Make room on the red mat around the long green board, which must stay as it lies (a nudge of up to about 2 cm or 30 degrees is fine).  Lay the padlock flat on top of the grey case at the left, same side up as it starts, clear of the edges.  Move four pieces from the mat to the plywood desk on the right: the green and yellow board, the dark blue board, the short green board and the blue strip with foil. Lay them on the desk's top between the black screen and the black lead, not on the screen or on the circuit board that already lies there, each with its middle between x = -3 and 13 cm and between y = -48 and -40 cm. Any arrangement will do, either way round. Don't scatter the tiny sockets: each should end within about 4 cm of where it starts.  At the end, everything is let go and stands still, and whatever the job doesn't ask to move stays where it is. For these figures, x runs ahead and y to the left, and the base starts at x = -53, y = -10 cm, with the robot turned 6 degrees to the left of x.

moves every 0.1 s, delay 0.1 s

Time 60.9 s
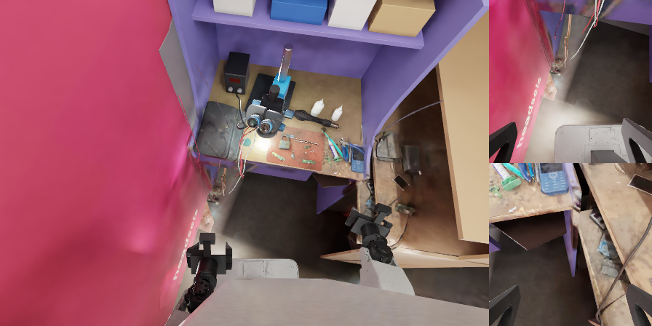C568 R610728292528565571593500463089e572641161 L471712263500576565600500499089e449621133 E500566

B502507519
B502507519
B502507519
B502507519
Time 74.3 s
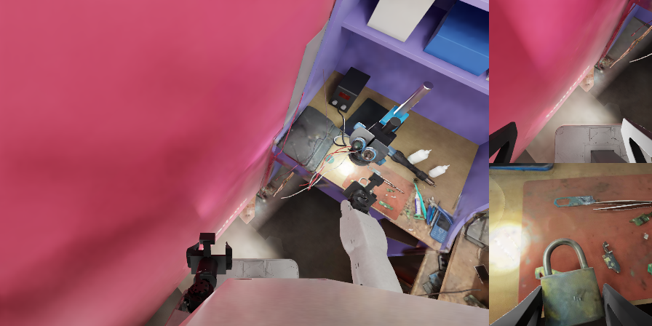C567 R617735319550568554574499432050e571647196 L473709267501576565600500498089e449617138 E500566

R481496473499488500490
R480494479500487500490
R474492484500483500490
R468488493500480500490
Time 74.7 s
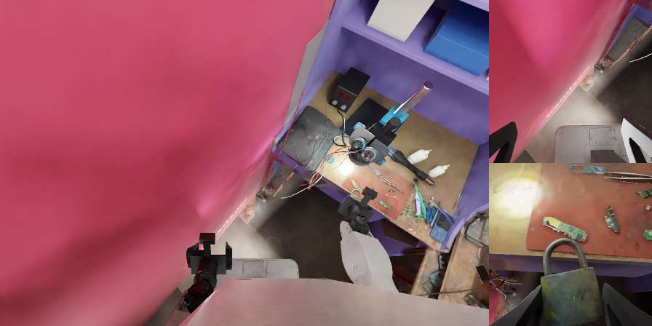C567 R608734308539569561585499447050e574643181 L473709267501576565600500498089e449617138 E500566

R465492496499481500490
R478496498500488499490
R480496508500492499490
R474497516500492500490
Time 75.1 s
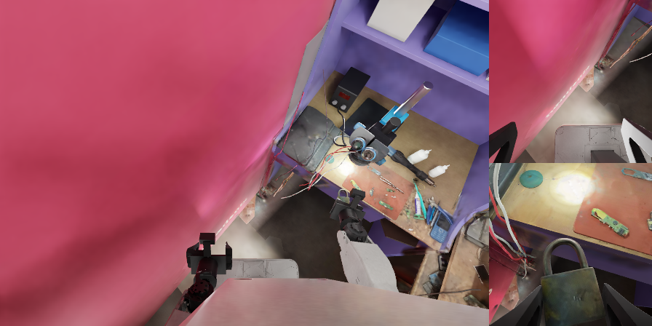C567 R596731307524569568595498468050e581641176 L473709267501576565600500498089e449617138 E500566

R468495524500490501490
R478495519501494501490
R481496518501495500490
R476499519500493500490
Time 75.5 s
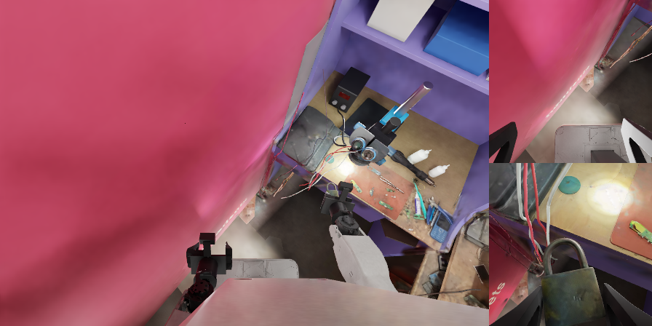C567 R586729315517569571598499478050e581642180 L473709267501576565600500498089e449617138 E500566

R469499522500491500490
R477497519501494501490
R481495520501496500490
R478499521500496500490
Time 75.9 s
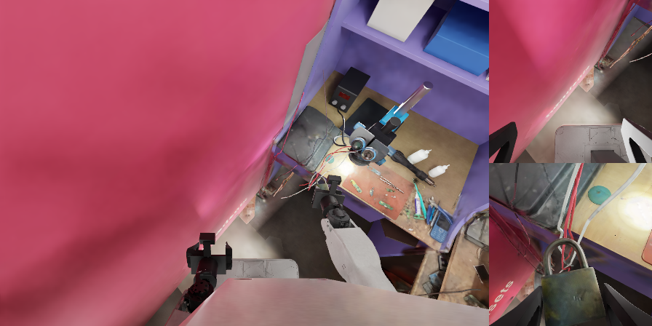C567 R577728321510569572599499487050e581644185 L473709267501576565600500498089e449617138 E500566

R471498526500495500490
R477497520500497501490
R480496522
R475499524
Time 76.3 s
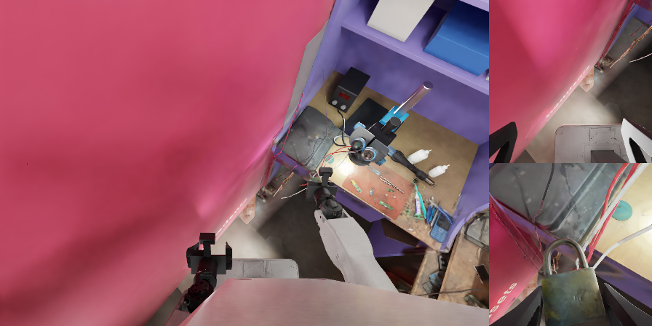C567 R571728328508569572600498491050e580645191 L473709267501576565600500498089e449617138 E500566

R470499530500501501490
R468498534501503501490
R470496536501505501490
R476497530501505501490
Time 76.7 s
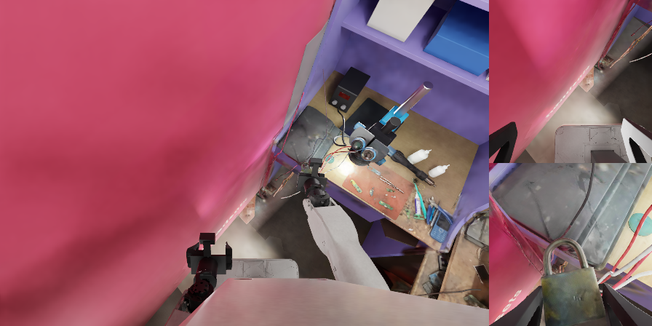C567 R563729337510569571599497488050e573647200 L473709267501576565600500498089e449617138 E500566

R482499531501505501490
R488501534500507501490
R494502538500508501490
R499500539501509501490
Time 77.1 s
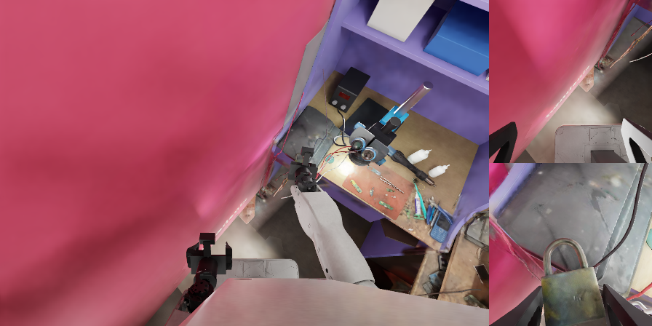C567 R558730348516569570598497480050e565648212 L473709267501576565600500498089e449617138 E500566

R505498539502509501490
R509500536501509501490
R510501534500508501490
R509501531500507501490e499493538
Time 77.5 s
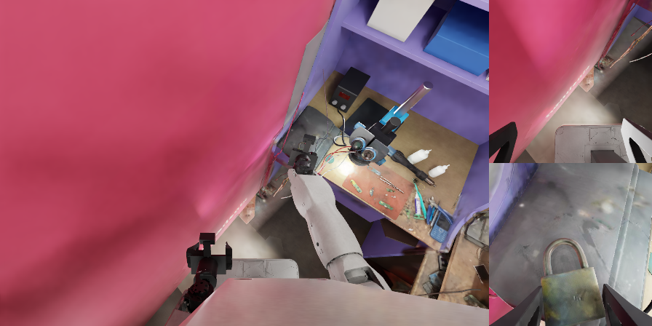C567 R564732362527569568594496467050e560646228 L473709267501576565600500498089e449617138 E500566

R503499523501504501490e503494527
R503499520501503501490
R505501516500503500490
R504504514499503500490
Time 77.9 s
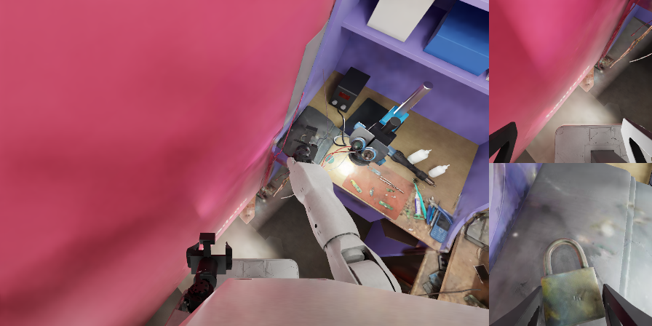C567 R565731370529568567592498461050e559644237 L473709267501576565600500498089e449617138 E500566

R501500510
R499500509
R499503508e506497511
R499505508e507496513
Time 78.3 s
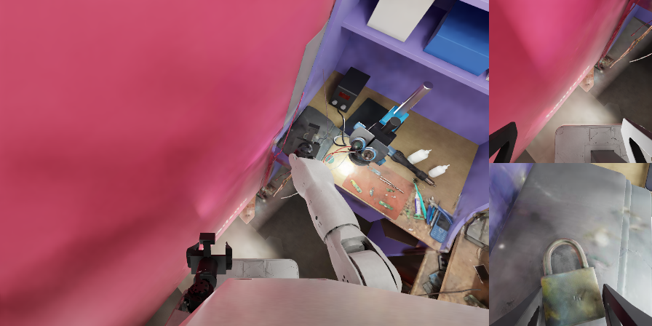C567 R568733372531568566591497459050e559643242 L473709267501576565600500498089e449617138 E500566

R498503507
R502502505
R502503505
R500504503
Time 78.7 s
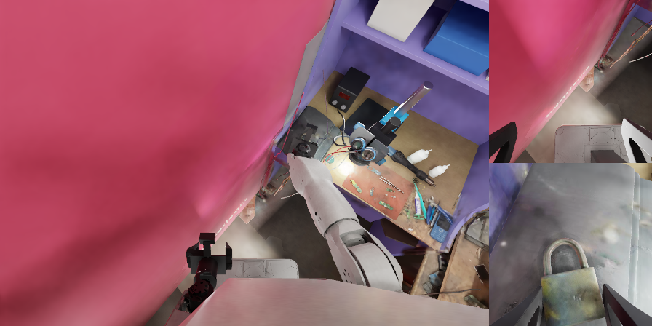C567 R566735373531569565591498459050e560642245 L473709267501576565600500498089e449617138 E500566

R498503503
R497502502
R497500502
R497500502
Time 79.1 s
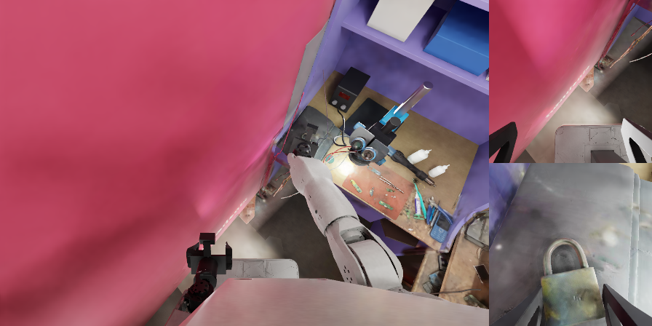C567 R567736374531569566591498459050e560641247 L473709267501576565600500498089e449617138 E500566

R497500501
R497500502
R497500501
R497500501
R497500501
R497501500
R497500501
R497501500
R497500501
R498500501
R498500501500500501514
R498500501500500501513
R498500501500500501511
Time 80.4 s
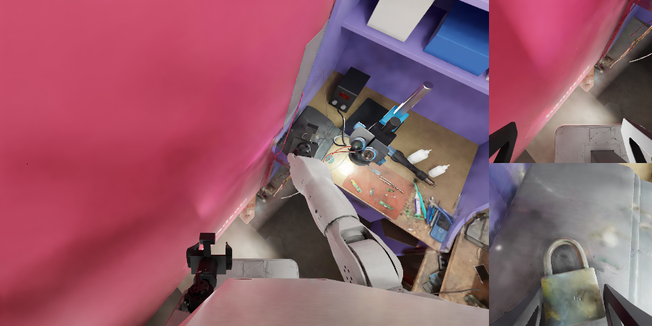C567 R567736374531568566591498459060e560641247 L473709267501576565600500498089e449617138 E500566

R498501500
R498501500
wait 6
R500496499
R500491500
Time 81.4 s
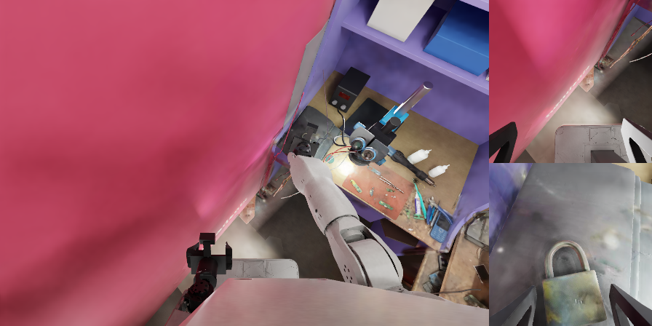C567 R567735375531568566591498459061e560641247 L473709267501576565600500498089e449617138 E500566

R498484495
R496480490
R491489474500498500500
R488499463499495499500
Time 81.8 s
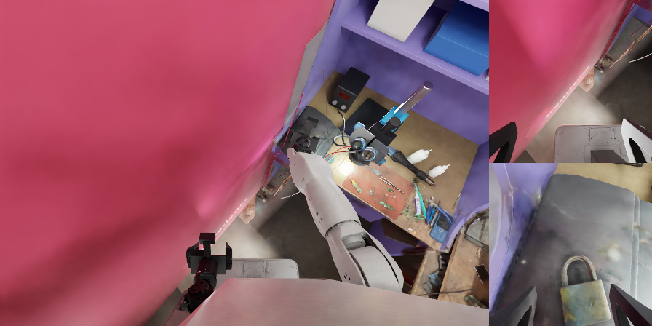C567 R564726376529567568592500460061e561643241 L473709267501576565600500498089e449617138 E500566

R490505463498495499500e514510463
R489507462498493499500e517508463
R489502464499491500500
R490499464500490499500
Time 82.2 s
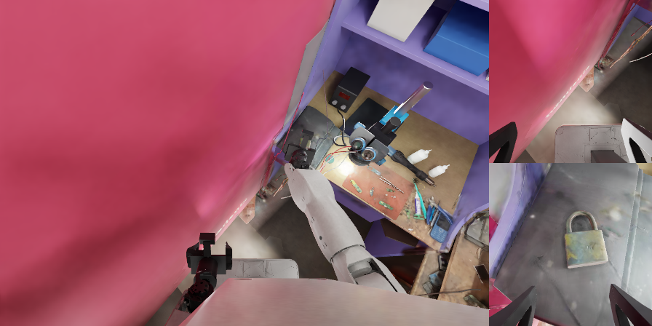C567 R558728362524569569595499467061e565646228 L473709267501576565600500498089e449617138 E500566

R494501474500493499500
R499504469499493500491
R503502465499492500491
R506499460500490499482
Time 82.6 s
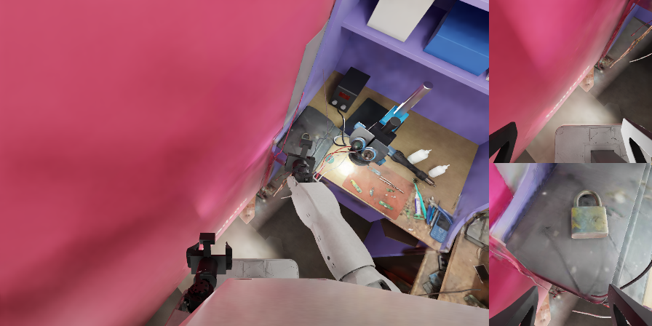C567 R556726353516568571598500478055e570647216 L473709267501576565600500498089e449617138 E500566

R508505468499494498484
R513506470499495499489
R518503470499494500500
R522499469500493500500
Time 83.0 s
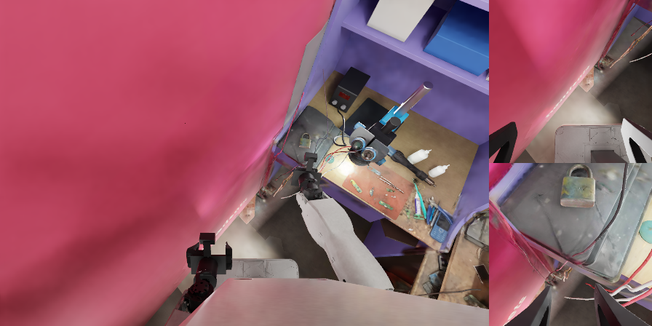C567 R559728340510569572599499487036e579647205 L473709267501576565600500498089e449617138 E500566

R520501477500496499500
R523504476499496499500
R523503474499495500500
R527502471499494501500e526490474
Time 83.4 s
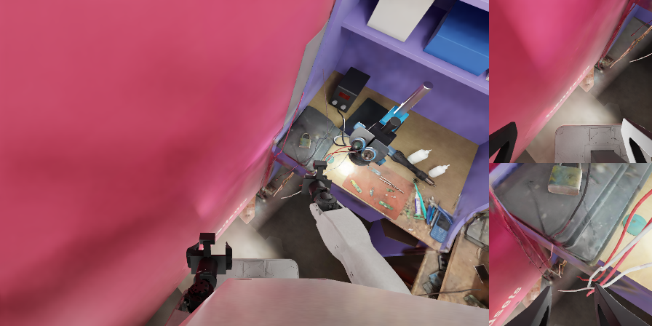C567 R567727332505568573600499495036e589645197 L473709267501576565600500498089e449617138 E500566

R521503477499496500500e517492481
R525504478499497499500
R524504477499495500500
R528502475500493502500
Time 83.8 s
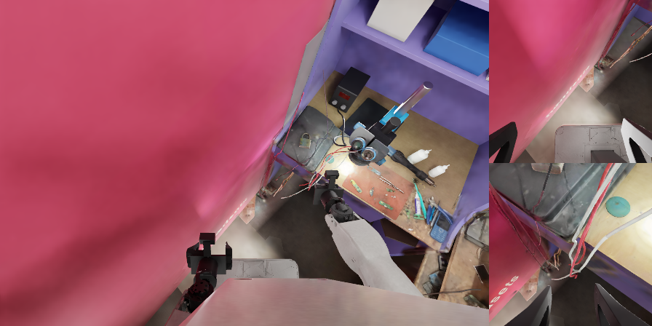C567 R575728324499569572600501501036e597641190 L473709267501576565600500498089e449617138 E500566

R525502481500496500500
R528504480499496499500
R526504478499495501500
R529504475499493502500
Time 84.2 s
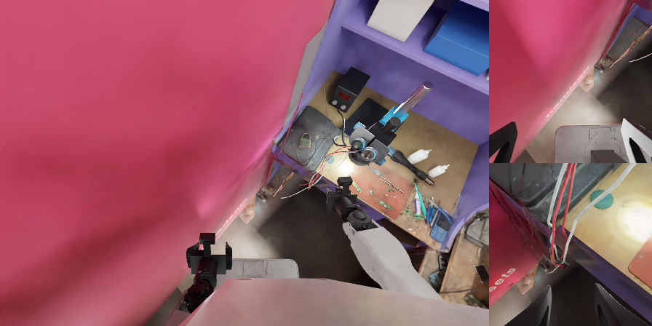C567 R585728318493568573600502508036e606637185 L473709267501576565600500498089e449617138 E500566

R522505478498496500500
R529505485498495500500
R530506488498492502500
R537507488499490502500
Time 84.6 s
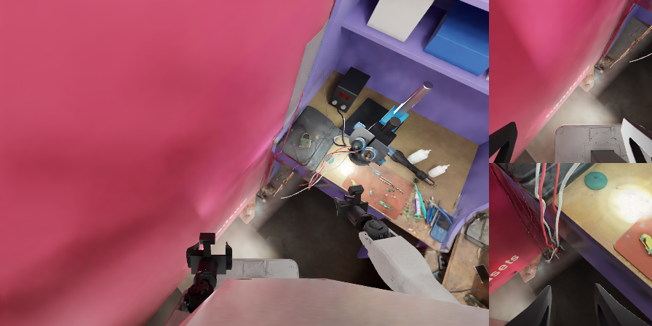C567 R593730309481569570598507519036e616631182 L473709267501576565600500498089e449617138 E500566

R530505492499494499500
R529507503498493500500
R526509511498489503500
R527509516499489503500
